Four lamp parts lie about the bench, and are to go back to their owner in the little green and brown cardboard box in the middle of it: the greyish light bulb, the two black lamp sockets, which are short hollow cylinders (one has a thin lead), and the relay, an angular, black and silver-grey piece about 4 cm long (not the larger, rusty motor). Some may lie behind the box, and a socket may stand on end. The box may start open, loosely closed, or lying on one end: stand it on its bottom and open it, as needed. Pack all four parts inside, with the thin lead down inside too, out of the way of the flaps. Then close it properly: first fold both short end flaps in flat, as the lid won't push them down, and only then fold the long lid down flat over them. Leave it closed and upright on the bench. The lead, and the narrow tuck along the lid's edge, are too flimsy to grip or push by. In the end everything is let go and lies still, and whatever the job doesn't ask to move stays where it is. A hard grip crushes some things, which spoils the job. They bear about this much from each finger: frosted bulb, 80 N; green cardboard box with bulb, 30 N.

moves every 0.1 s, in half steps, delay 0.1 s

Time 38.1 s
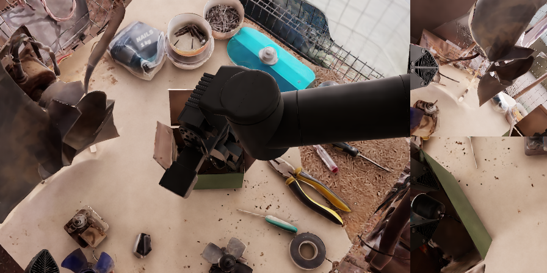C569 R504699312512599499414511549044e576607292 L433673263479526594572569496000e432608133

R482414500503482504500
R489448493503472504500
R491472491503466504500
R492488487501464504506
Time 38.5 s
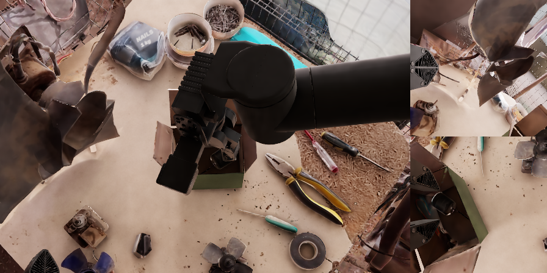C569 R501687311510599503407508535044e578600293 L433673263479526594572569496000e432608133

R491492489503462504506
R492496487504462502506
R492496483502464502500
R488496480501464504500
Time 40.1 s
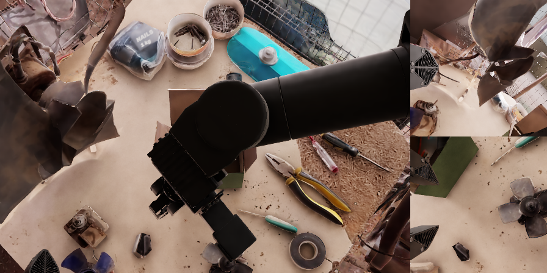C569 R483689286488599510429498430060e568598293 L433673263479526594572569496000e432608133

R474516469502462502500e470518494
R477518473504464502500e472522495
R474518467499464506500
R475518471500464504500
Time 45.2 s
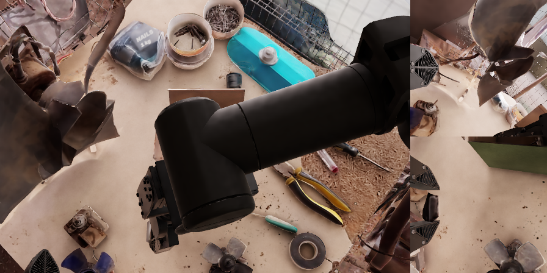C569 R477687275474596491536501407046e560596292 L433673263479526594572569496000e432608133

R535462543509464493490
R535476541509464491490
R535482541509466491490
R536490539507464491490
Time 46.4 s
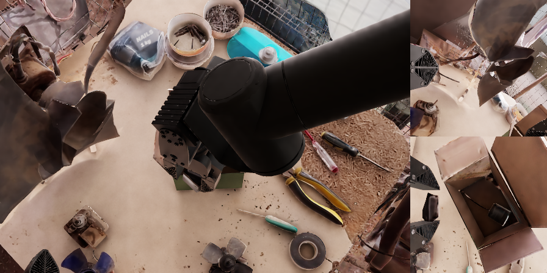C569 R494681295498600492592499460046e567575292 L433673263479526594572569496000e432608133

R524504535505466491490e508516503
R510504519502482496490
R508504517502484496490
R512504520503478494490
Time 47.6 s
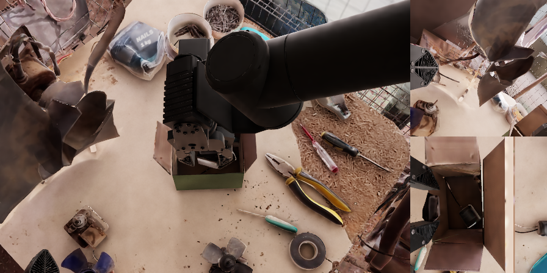C569 R501684306509600499600491502046e566576292 L433673263479526594572569496000e432608133

R501498504e490486497
R501496508
R500498504
hold
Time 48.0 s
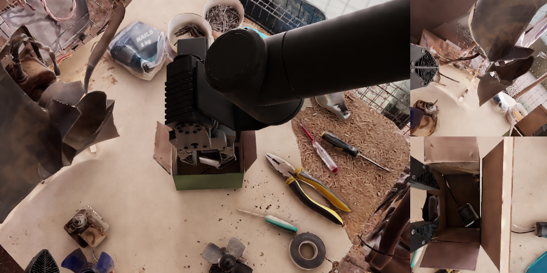C569 R501684306510600500599490504046e565575292 L433673263479526594572569496000e432608133

R498498504
hold
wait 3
R507530495496500500490
R513558490492500499490
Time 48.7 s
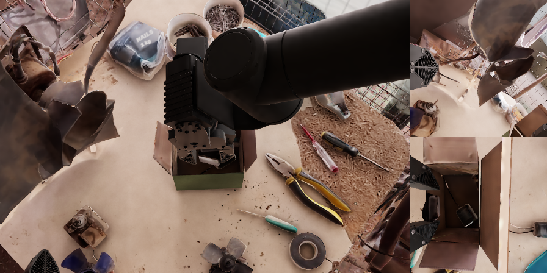C569 R501684307509600500599491504046e564576292 L433673263479526594572569496000e432608133

R520570484490500497490
R513562490494500499490
R507552493
R507544495
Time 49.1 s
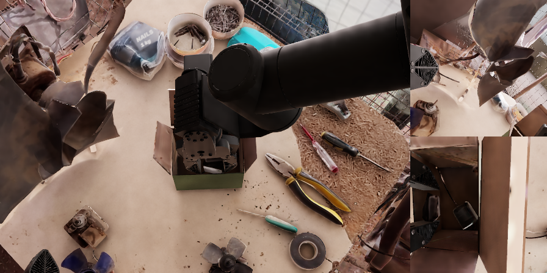C569 R503696305510599496599491504046e563583293 L433673263479526594572569496000e432608133

R505536495
R504528497e484506498
R504522497e484502498
R506516501
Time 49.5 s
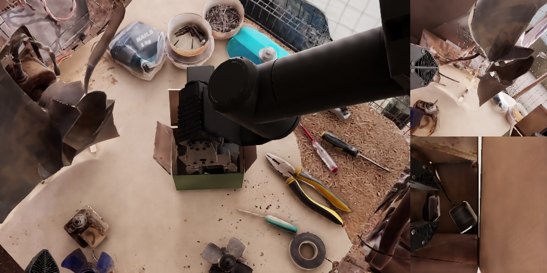C569 R504703304509599495599491504046e562586293 L433673263479526594572569496000e432608133

R504516500
R502516498
R502516498
R502516498
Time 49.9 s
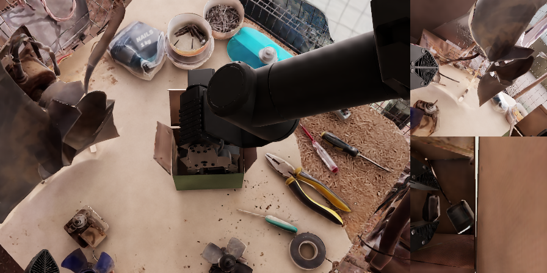C569 R504706304510599495599491505046e560587293 L433673263479526594572569496000e432608133

R502512496
R502506498500500498514
R500504498500500498508
R502502498500500500506
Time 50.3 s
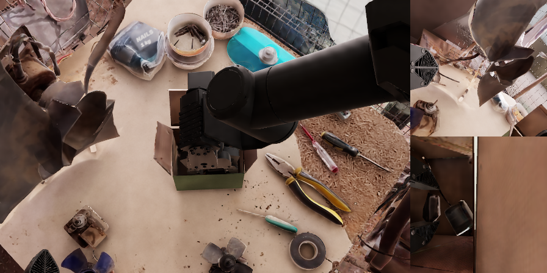C569 R504707304510599495599490505051e560588292 L433673263479526594572569496000e432608133

hold
hold
hold
hold
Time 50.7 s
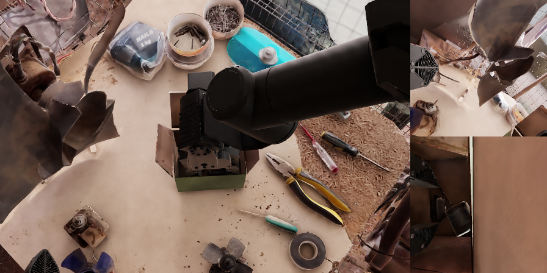C569 R505707304510599495599490505054e560587292 L433673263479526594572569496000e432608133

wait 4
R493458505
R487416508
R480392518
R482390518
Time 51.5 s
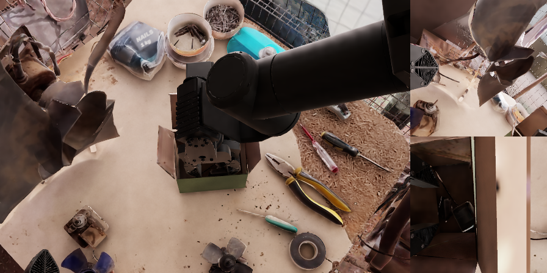C569 R504697305511599495599489504054e562582292 L433673263479526594572569496000e432608133

R490396533505502505500
R496400546509502509500
R507406555511502509500
R509410562511502509500
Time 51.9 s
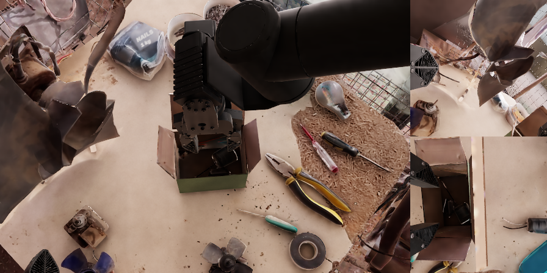C569 R503677312507600498600493503054e567571291 L433673263479526594572569496000e432608133

R512432564509502509500
R514452568509502509500
R515466562507502507500
R516480564507504507500
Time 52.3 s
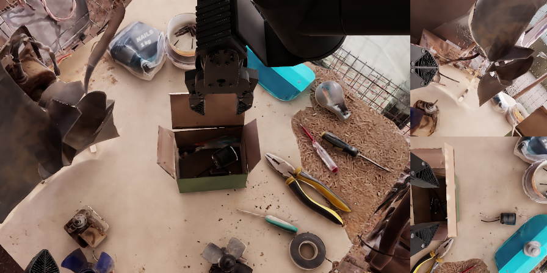C569 R506665324502600504600498502054e574566290 L433673263479526594572569496000e432608133

R517492571507504507500
R520500567505502505500
R519520561505502507500e490510503
R515538556505504507500e485512504
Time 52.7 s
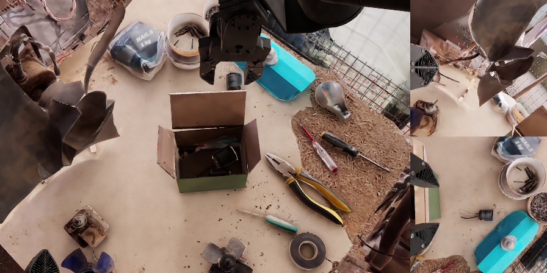C569 R510664337497600509600503501054e575568291 L433673263479526594572569496000e432608133

R522542553506502503500
R513552540505502505500
R510564531505502505500
R509564527503502504500e475522505
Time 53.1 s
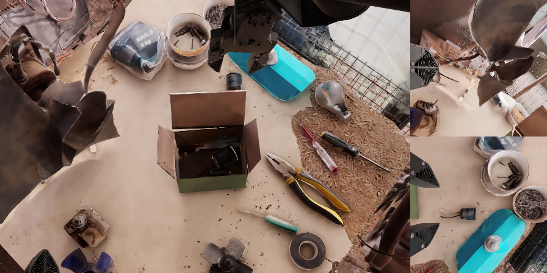C569 R513675348492599514600508500054e573573292 L433673263479526594572569496000e432608133

R507566525503502504500e468518502
R509564525506500501500
R510562519504502500500
R503540508
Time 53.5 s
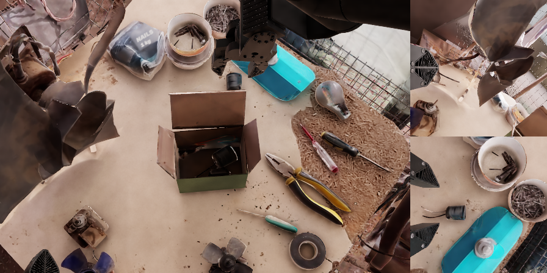C569 R514688353490598517599511499054e569578293 L433673263479526594572569496000e432608133

R501532508502500502500e474508499
R499532512e470504498
R508528515504500499500
R503524510
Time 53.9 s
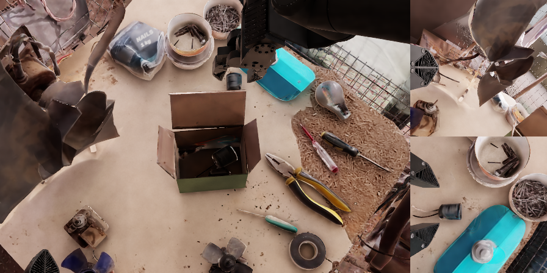C569 R515694355488598518599512499054e566581293 L433673263479526594572569496000e432608133

R499520506
R497516506
R499514506502500502500e480500498
R500514504e480498498
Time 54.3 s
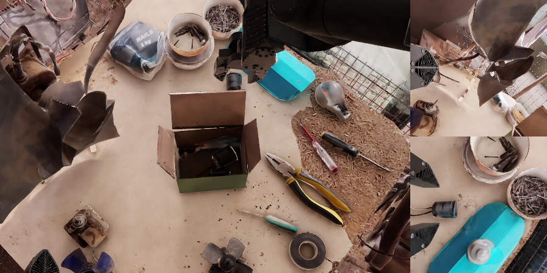C569 R515698356487597519599513498054e564584293 L433673263479526594572569496000e432608133

R505510507
R499510506
R496508501
R496504500
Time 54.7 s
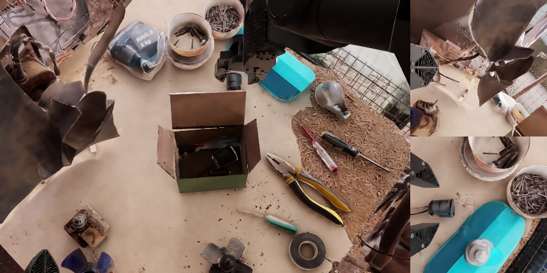C569 R515700357488597520599513498054e562585293 L433673263479526594572569496000e432608133

hold
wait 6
R498530504504500502500
R495560507506498503500
R500556498
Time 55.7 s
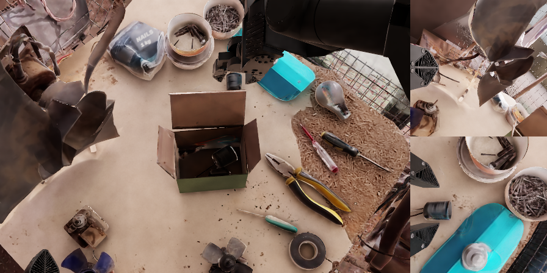C569 R514705358486596522599515500054e561588292 L433673263479526594572569496000e432608133

R500536500
R499526508e478522495
R500518504502500500467e482512496
R504506500502498498467
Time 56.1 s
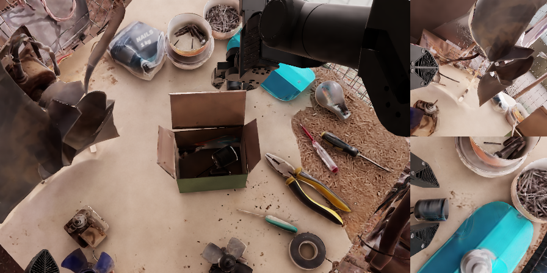C569 R514711358485596522599515500050e558594292 L433673263479526594572569496000e432608133

R502500498500500500475
R502500500500500500487
R504500500500500500487
R504500500500500500487
R504454499498504500490
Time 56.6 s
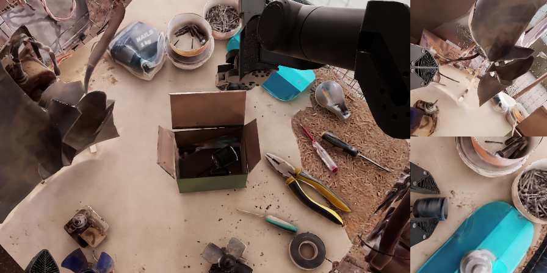C569 R514711358486596523599515501035e558592292 L433673263479526594572569496000e432608133

R503410494
R497382506502508502490
R495382505500512504490
R496386503500512504490
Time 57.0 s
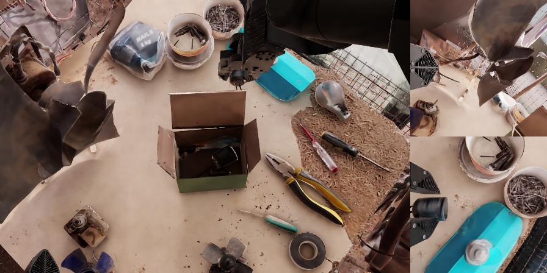C569 R515695357487597522599515495035e562579292 L433673263479526594572569496000e432608133

R496386501500512504490
R493386493500512504490
R491386489500512504490e542438483
R488396468498512504490e547440480
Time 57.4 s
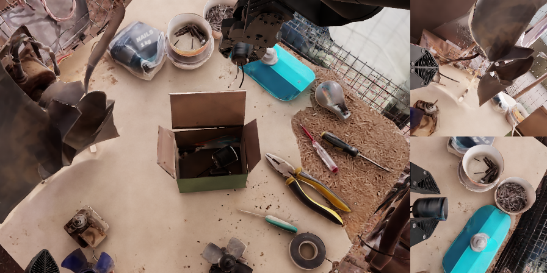C569 R515670356488597521597516484035e568562288 L433673263479526594572569496000e432608133

R478406447497512506490
R478436435500508504490
R480460435500506502490
R484474432498506502490e530474484
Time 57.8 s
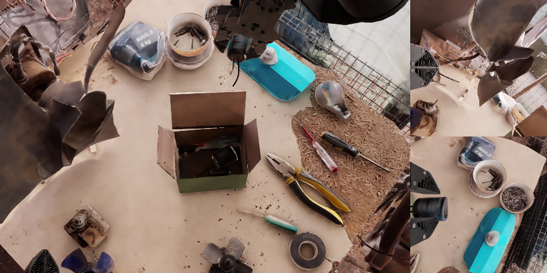C569 R512658346487597521595518476035e574552284 L433673263479526594572569496000e432608133

R480488433500506502490e529486492
R475504428498506504490
R475510426498506502490
R477522439498508502490
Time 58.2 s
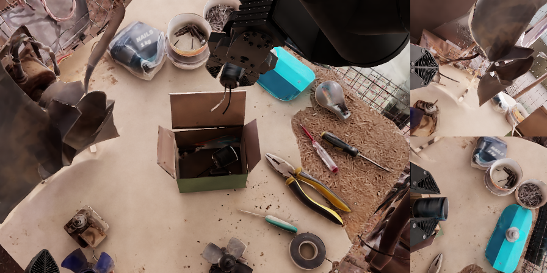C569 R508657332487597521593519470035e577549281 L433673263479526594572569496000e432608133

R475536442498508502490e493516511
R477546445498508502490e492528519
R476556447496508501490
R477560459496508501490
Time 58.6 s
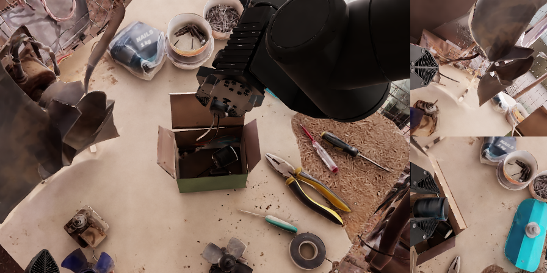C569 R504665321487597521590521462035e574551283 L433673263479526594572569496000e432608133

R478558463496506501490
R487540474e495542522
R489532478498504502490e504544521
R486534480496506503490
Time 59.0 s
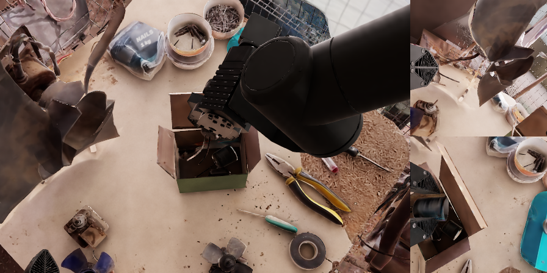C569 R501674316487597521588521458035e571558286 L433673263479526594572569496000e432608133

R487532478496504501490
R490524487
R489518491e501532512
R491514493500502500490e506534513
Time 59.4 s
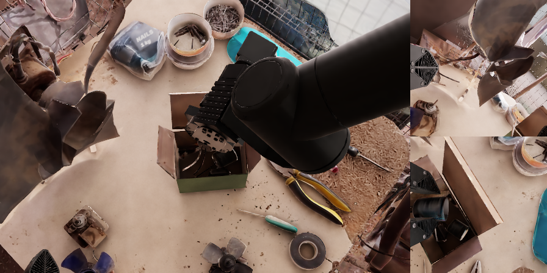C569 R499679314487597520587521456035e570563289 L433673263479526594572569496000e432608133

R494516487
R494514487498502502490
R493512491
R493512491
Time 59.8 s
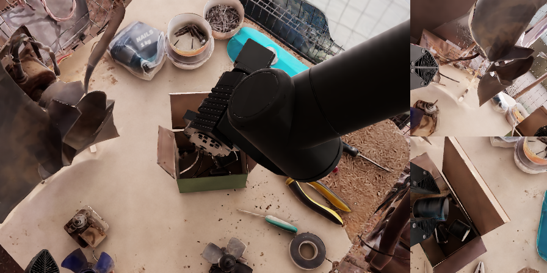C569 R499682312487597520586521454035e570567290 L433673263479526594572569496000e432608133

R493508493e507526507
R497504496e509522507
R497504494
hold
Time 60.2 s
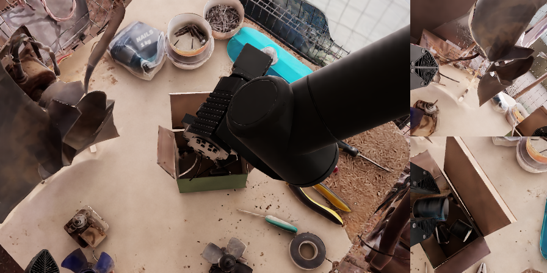C569 R498683312487597520586521454035e570571291 L433673263479526594572569496000e432608133

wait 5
R498530502500502500490
R494558503
R500546500
R500546502498502500490e497546508
